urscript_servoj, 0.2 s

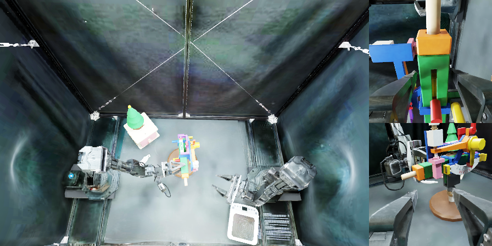R joints 44 0 72 -113 89 169, -19 -159 194, 40 91 9, 91 -39 -9, 48. L joints 5 13 53 -2 -66 89, 57 4 172, 11 -99 -1, -3 0 -100, 46. Camera -217 19 1256, 44 -1 -90, 1 -100 2
servoj([0.7663, -0.0039, 1.2564, -1.9647, 1.5513, 2.9491]) # right
rq_move(60) # right
servoj([0.0924, 0.2292, 0.9178, -0.0300, -1.1458, 1.5612]) # left
rq_move(67) # left

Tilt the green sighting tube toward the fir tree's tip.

servoj([0.0924, 0.2292, 0.9177, -0.0300, -1.1471, 1.5636]) # left
rq_move(120) # left
